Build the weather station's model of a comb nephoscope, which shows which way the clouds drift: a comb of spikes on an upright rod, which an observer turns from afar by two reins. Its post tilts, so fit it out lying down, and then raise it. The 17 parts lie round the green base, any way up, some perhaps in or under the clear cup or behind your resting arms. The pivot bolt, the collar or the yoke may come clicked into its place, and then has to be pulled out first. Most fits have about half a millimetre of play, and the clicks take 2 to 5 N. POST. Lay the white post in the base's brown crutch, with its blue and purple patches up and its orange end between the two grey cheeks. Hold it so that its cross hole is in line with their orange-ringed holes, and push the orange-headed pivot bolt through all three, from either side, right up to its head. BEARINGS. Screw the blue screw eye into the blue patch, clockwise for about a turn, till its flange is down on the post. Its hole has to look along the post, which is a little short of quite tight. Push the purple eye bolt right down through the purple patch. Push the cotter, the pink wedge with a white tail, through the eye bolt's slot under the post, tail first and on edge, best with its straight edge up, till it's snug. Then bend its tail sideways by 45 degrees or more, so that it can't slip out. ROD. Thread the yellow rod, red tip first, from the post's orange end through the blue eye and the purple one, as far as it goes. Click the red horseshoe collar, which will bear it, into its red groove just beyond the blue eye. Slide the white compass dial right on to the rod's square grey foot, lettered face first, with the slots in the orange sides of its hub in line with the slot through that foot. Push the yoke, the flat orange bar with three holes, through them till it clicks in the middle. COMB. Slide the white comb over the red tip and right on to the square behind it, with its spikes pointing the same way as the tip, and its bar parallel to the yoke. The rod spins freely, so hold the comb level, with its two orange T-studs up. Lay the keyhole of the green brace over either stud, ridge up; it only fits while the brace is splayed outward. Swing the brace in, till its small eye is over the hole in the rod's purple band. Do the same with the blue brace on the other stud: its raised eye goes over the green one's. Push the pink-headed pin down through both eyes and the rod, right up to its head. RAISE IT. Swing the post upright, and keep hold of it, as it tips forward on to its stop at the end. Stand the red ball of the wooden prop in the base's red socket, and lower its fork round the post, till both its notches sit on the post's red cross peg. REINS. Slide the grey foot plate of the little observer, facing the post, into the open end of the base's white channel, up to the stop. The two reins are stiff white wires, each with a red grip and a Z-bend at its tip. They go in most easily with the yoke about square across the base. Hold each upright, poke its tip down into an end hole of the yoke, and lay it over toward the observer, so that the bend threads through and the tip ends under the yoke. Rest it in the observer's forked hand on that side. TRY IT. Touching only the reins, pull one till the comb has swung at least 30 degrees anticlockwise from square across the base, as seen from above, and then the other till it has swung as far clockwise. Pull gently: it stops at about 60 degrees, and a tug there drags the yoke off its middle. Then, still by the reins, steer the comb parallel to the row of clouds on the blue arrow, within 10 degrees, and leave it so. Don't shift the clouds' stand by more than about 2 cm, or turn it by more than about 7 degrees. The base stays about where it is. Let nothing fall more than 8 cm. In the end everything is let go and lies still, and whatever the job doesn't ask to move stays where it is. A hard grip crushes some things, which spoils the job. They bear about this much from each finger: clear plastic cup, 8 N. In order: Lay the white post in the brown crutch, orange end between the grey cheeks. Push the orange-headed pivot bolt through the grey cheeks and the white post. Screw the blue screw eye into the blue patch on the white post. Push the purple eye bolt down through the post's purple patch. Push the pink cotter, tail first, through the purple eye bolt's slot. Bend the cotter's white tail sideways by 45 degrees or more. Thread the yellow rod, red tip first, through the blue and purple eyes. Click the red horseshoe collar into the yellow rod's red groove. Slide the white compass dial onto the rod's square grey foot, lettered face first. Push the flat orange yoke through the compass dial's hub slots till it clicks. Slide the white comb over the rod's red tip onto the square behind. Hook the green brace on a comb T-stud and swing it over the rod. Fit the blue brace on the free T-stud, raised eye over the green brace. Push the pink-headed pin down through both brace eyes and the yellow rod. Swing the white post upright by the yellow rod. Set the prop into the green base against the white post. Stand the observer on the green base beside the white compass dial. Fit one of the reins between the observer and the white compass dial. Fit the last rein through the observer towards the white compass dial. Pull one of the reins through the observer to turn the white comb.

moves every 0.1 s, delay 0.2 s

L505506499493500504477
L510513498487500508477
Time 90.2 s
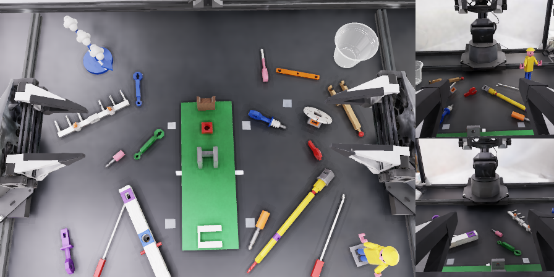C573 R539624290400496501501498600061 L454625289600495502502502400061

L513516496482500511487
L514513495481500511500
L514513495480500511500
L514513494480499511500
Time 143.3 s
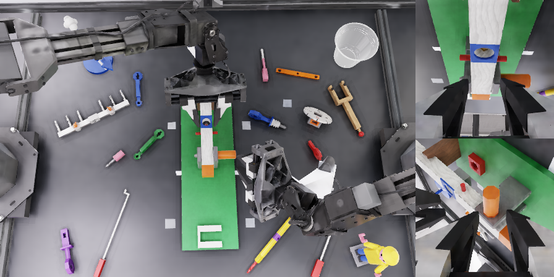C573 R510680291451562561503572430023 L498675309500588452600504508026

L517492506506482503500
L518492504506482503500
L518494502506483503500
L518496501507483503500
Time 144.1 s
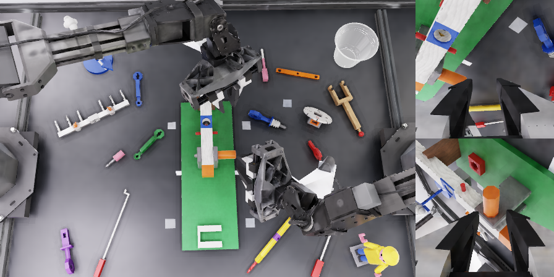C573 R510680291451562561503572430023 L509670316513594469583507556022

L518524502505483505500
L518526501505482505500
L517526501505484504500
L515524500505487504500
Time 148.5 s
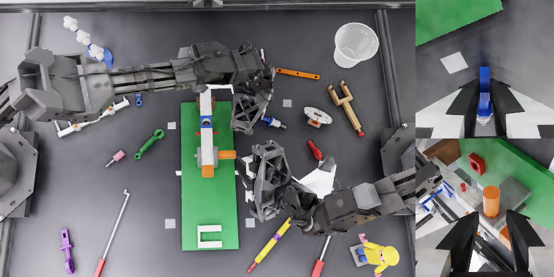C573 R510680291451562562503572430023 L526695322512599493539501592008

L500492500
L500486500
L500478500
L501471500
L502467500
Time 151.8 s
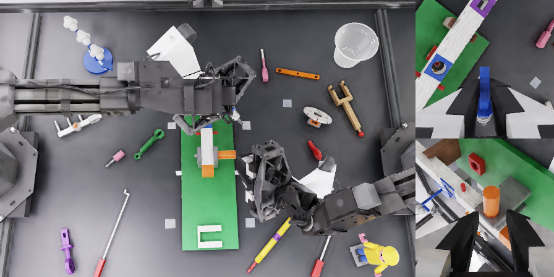C573 R510680291451562562503572430024 L503661317504591541576471558008

L481489500518515508493
L485493500518514508493
L490499501518514508493
L494503500518515509493
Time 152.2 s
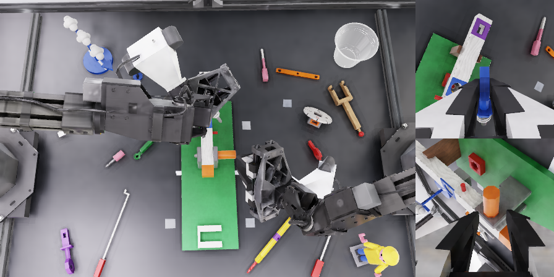C573 R510680291451562562503572430024 L495655316507582557586466538008

L499506500518515509493
L502508499518515509493
L503510500519515509493
L503512500519515509493
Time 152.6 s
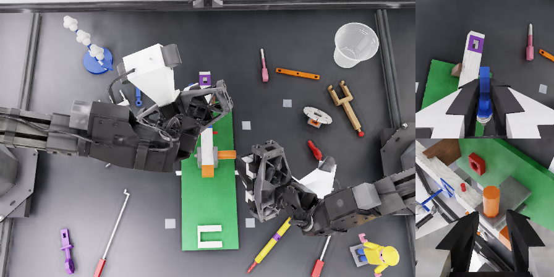C573 R510680291451562562503572430024 L492654315512569571593467516008

L504512499519515509493
L505513498518514509493
L506514498518514509493
L506517498519514509493
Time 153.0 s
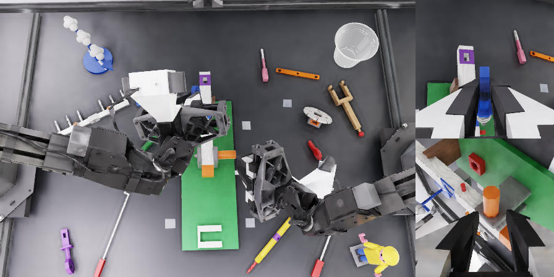C573 R510680291451562562503572430024 L493655314522555581596472493008

L506518497519514509493
L505518496519515510493
L505518496519515510493
L505518497519514510493
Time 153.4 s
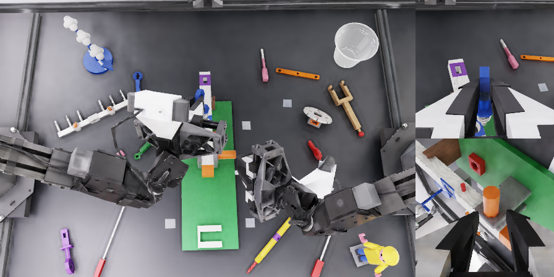C573 R510680291451562562503572430024 L494657313532539586594482473008

L504519498514510508493
L503520499509506506493
L502521499506503505493
L502521500505503505493
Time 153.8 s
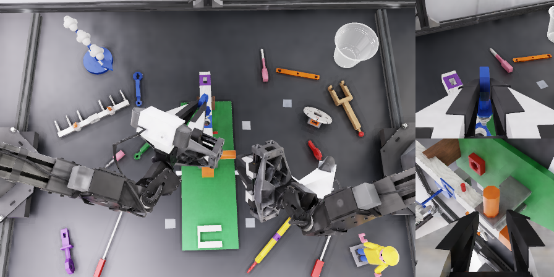C573 R510680291451562562503572430024 L495659312543527586590493458008

L501521500505503505493
L501518500504502505493
L500516500503501505493
L501514500502501504493
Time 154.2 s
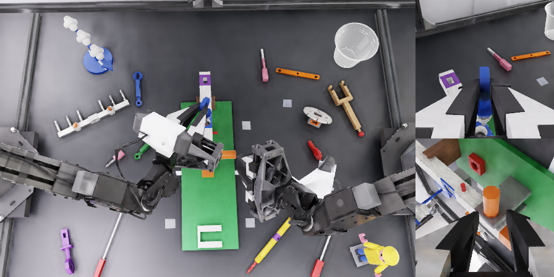C573 R510680291451562562503572430024 L495662312545524586589495455008

L501513500502501504493
L500513501503500504493
L500513502503500504493
L500509501502500503493
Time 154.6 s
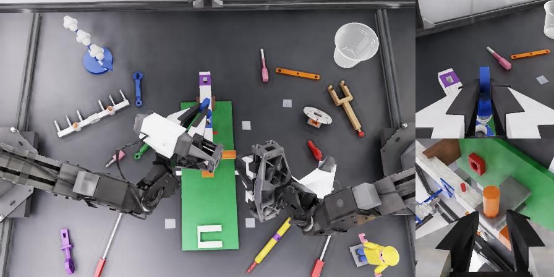C573 R510680291451562562503572430024 L495663312545524586589496454008

L500505500
L499503500
L499501500
hold
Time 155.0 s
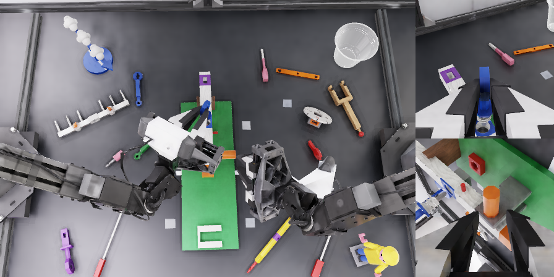C573 R510680291451562562503572430024 L495665312545524586589499454008

hold
L501504500
L501507501
L501508501
L501508501
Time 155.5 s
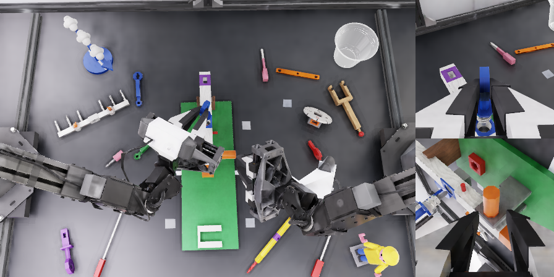C573 R510680291451562562503572430024 L495666312544524586589500454008

L500509501
L500510501
L502507501
L502505501
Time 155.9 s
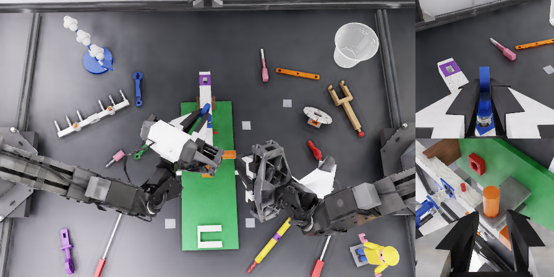C573 R510680291451562562503572430024 L496669312545524586589500454008

L501502500
L500500499
L500500500
L499501501
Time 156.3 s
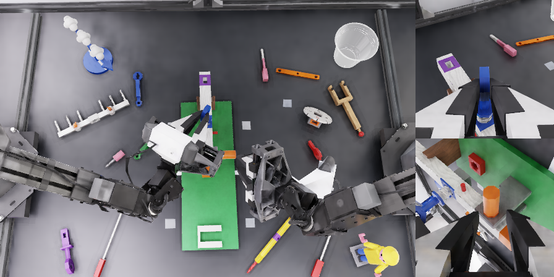C573 R510680291451562562503572430024 L496671312545524586589501454008

hold
L500501502
L501501502
L502502501
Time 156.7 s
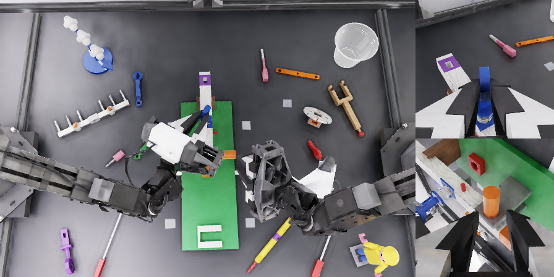C573 R510680291451562562503572430024 L496671312545524586589500454008

L501502500
L501501499
L501503500
L501505501
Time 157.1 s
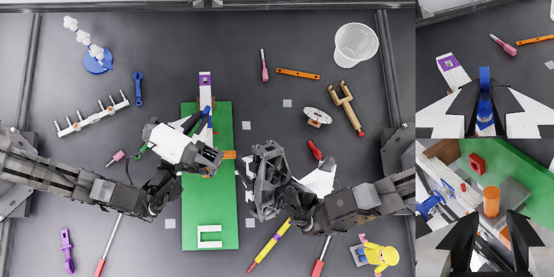C573 R510680291451562562503572430024 L496672312545524586589501454008

L500505501
L500504501499500500493
L500503501
L499502501
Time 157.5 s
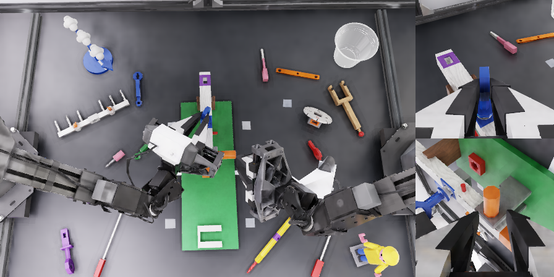C573 R510680291451562562503572430024 L496673312545524586589500454008

L500502501
hold
L500500501
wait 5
L500500501500500500514
hold
L500500500500500500496
L499499501500500500490
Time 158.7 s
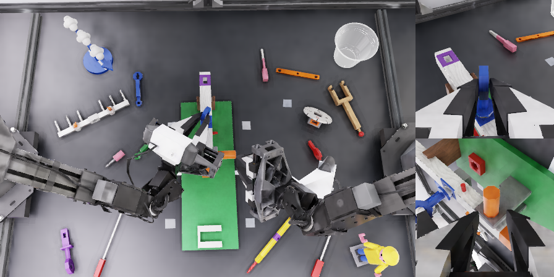C573 R510680291451562562503572430024 L496674312545525586588500453014

L499498502
hold
hold
hold
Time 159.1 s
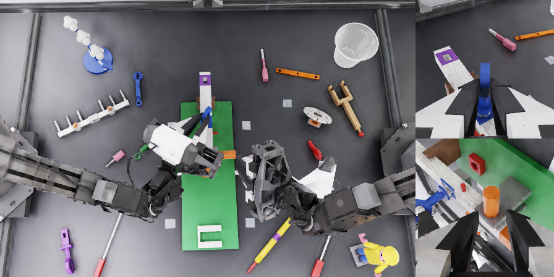C573 R510680291451562562503572430024 L496674311545525586588501453008

L500499501500499500508
L501498500500499499508
L501498500500500499505
L501498500
L501497500
L501499500
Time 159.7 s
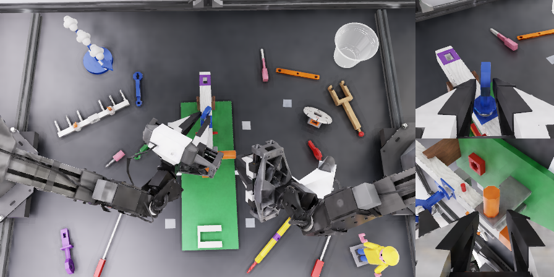C573 R510680291451562562503572430024 L495674312545525586589501454016

L498497493
L495495489
L495495488
L495496486
L495497486
L494497486
L495498487
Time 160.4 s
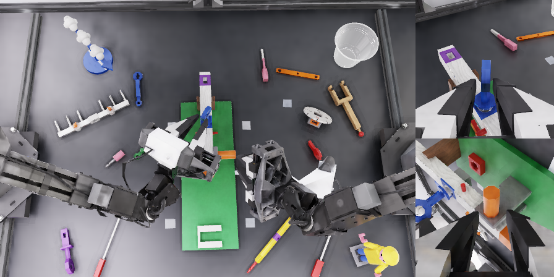C573 R510680291451562562503572430024 L494673309544525586589499454016

L495498488
L494498488
L495499489
L497499492
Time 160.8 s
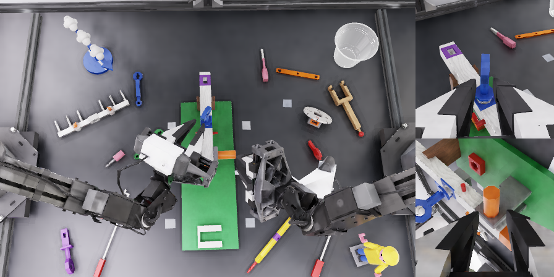C573 R510680291451562562503572430024 L493672307544525586589499455016

L498500494
L498501495
L499500495
L499500495
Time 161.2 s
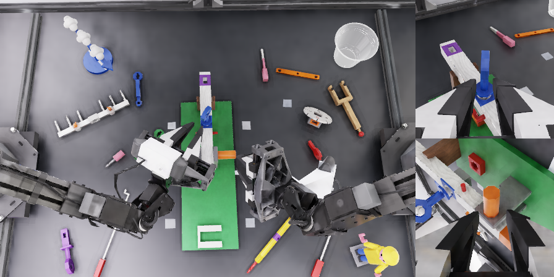C573 R510680291451562562503572430024 L492671305544525586589499455016

L499500496
hold
hold
hold
hold
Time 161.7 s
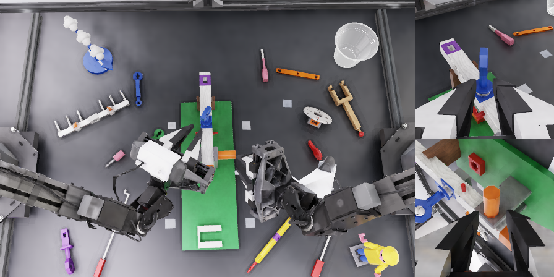C573 R510680291451562562503572430024 L492671304545525586589500454016

L500488502495495498527
L501477503489490497527
L503467505485486494515
L504463506484485493500
L503466510484483494500
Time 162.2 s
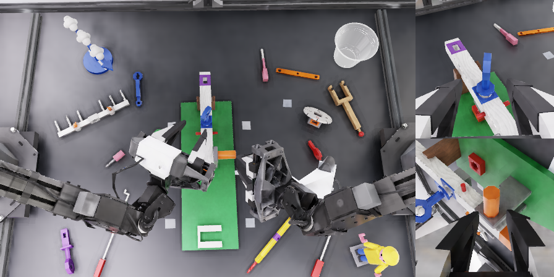C573 R510680291451562562503572430024 L491667304539531587591496460041

L503468510484483494500
L503475508483484494500
L503480508483484493500
L504488508483484493500
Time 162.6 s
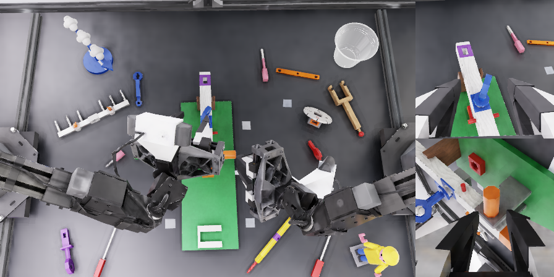C573 R510680291451562562503572430024 L492656305525545586597485479042

L504494508483484494500
L504499508483485494500
L505504507484485495500
L506508507484485495500
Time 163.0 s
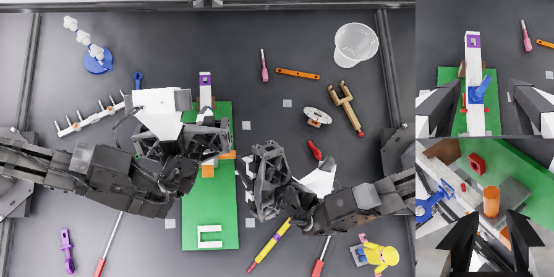C573 R510680291451562562503572430024 L492652306513561578597477502042

L506510507484484495500
L506511508484483495500
L506511508484483495500
L506511507484484495500
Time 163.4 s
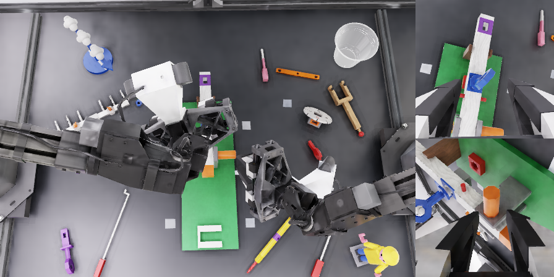C573 R510680291451562562503572430024 L493654307503575566594475524042

L507511507484484494500
L507510507484484494500
L506510508484483495500
L506510508483483495500
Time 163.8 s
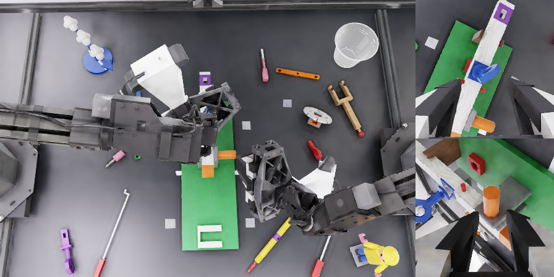C573 R510680291451562562503572430024 L493657308497586551586477545042

L507510508483484495500
L507510508484484494500
L507510507484483494500
L508509507484483494500
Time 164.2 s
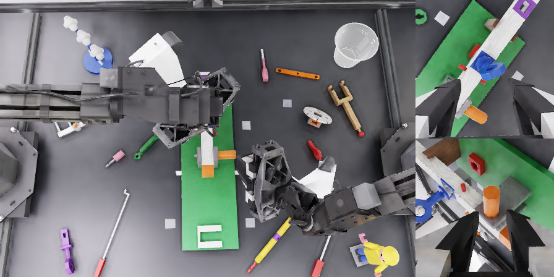C573 R510680291451562562503572430024 L494659309493595532575484564042

L508509508484484494500
L507507508489488496500
L508506507489488496500
L508507506488487495500
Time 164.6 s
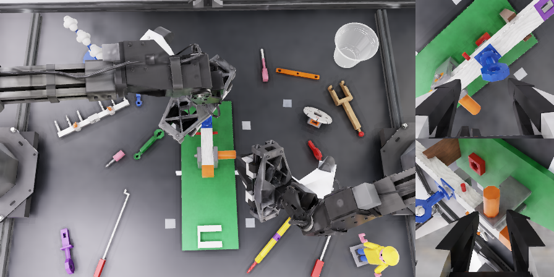C573 R510680291451562562503572430024 L495662311494599513562494578042

L507506507491489496500
L506504507495493497500
L504504504498496499500
L504504504499497499500
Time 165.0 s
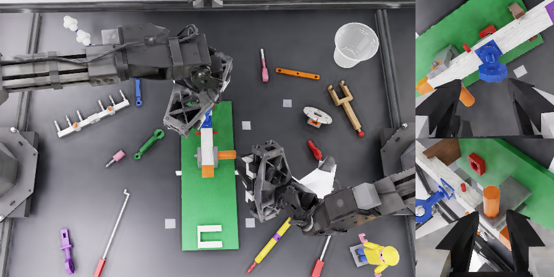C573 R510680291451562562503572430024 L496663312497600501553501585042

L504504504
L504504504
L503502504
L503500504
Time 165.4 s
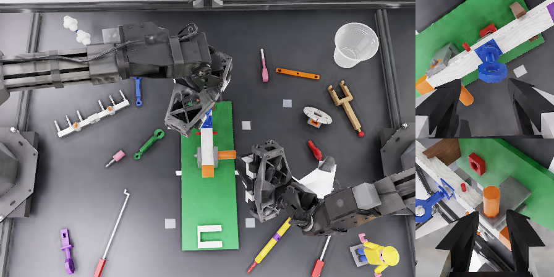C573 R510680291451562562503572430024 L497663312497600500552501585042

L502500502
hold
hold
hold
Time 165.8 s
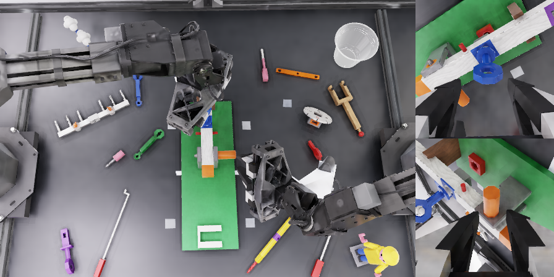C573 R510680291451562562503572430024 L497664313498600500551501586042

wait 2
L500506501
L501512501
L500512501
L498512500
L497510500
L496512500
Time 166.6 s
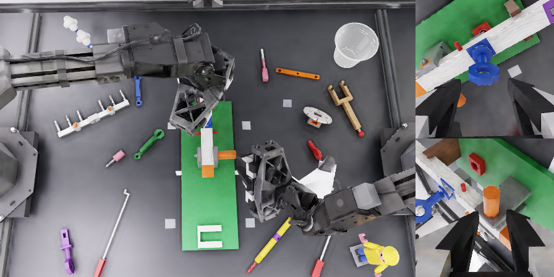C573 R510680291451562562503572430024 L498666313499600500551500586042

L496513500
L497512499
L496510500
L496510499
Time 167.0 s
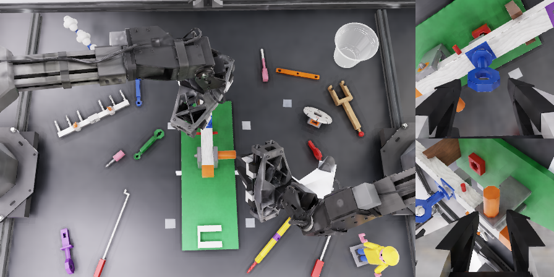C573 R510680291451562562503572430024 L498668313499600500550500586042

L497507499
L496506500
L496504499
L496504499
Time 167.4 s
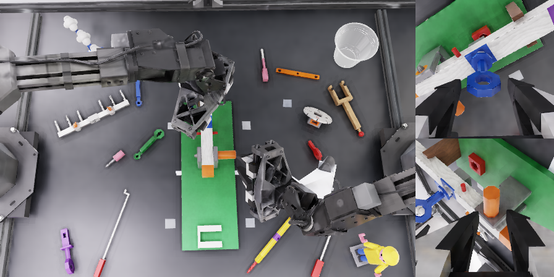C573 R510680291451562562503572430024 L499670313499600500550500586042

L496504499500501501460
L497503499499501501460
L498502499500501501472
L498502500500501501472
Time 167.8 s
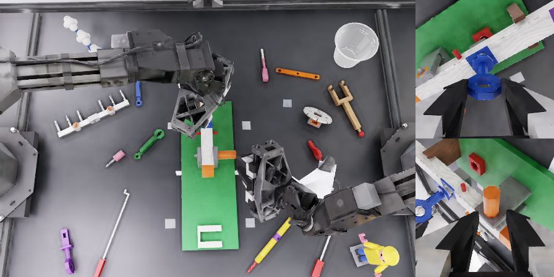C573 R510680291451562562503572430024 L498670313499600500550501586029

L498502499500501501472
L498502499500523501490
L498502498501544501490
L498502499501554501490
L498502499501556501490
L499503499501556501490
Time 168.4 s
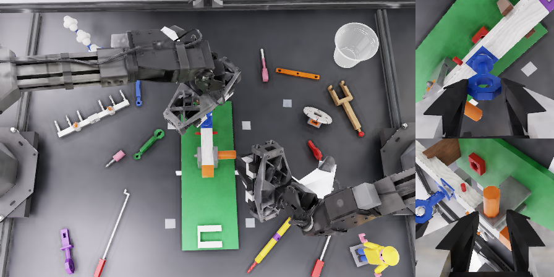C573 R510680291451562562503572430024 L498671313499600501578500563029

L499502500501556501490
L499503500501556502490
L499502500502556501490
L500502500502557501490
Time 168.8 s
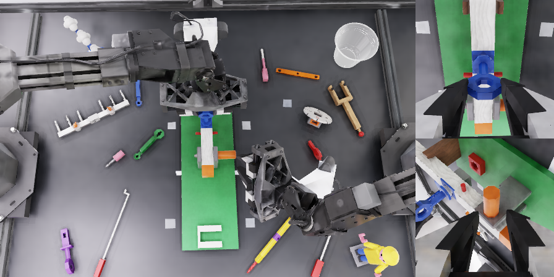C573 R510680291451562562503572430024 L496671312500600502600500492029

L500502500502557501490
L500503501502557501490
L501502500502557501490
L501503500502556501490
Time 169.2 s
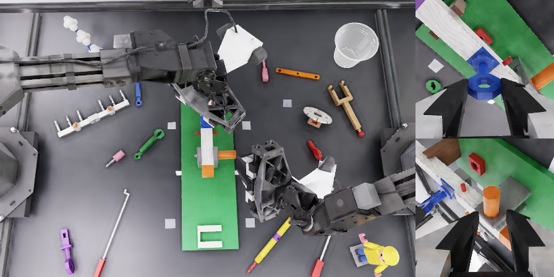C573 R510680291451562562503572430024 L495671312502600502567500426029

L501503500502556501490
L502502500502557501490
L502503500502557501490
L502503500502557501490
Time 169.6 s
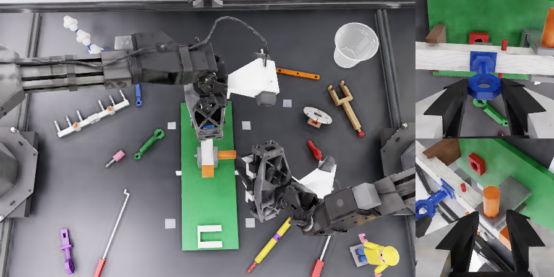C573 R510680291451562562503572430024 L494672313503600502499502400029

L502503500502557501490
L502503500502557501490
L502502499501556500490
L501502499501556500490
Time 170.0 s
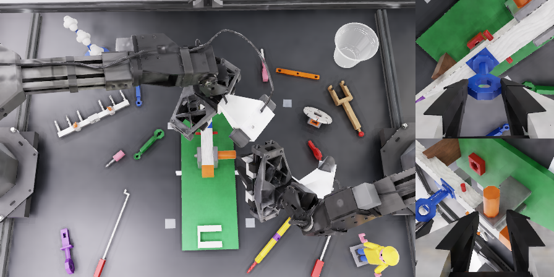C573 R510680291451562562503572430024 L495672315503600500430503428029

L501502498501557500490
L501502498501535500490
L501502498500513500490
L501501498
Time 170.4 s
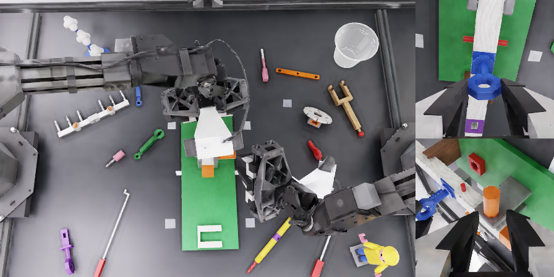C573 R510680291451562562503572430024 L496672315503600499400503491029

L500502498
L501502498
L501501499
L501501499
L501502499
L500502498
L500502498
L500502498
hold
L501501498
L500500500
hold
L500500500500500500514
hold
L500500499500500500496
